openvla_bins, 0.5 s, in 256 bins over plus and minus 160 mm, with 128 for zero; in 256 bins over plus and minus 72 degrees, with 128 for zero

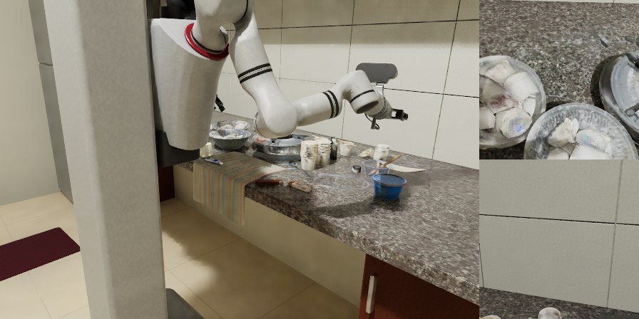R 441 -127 1057, 54 3 84, 83 15 -54, 63. L -89 -203 1401, 51 72 48, 55 16 -82, 63. Camera 404, 0 -95 -31

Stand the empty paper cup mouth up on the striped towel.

128 128 128 128 128 128 255 77 178 65 103 105 167 255
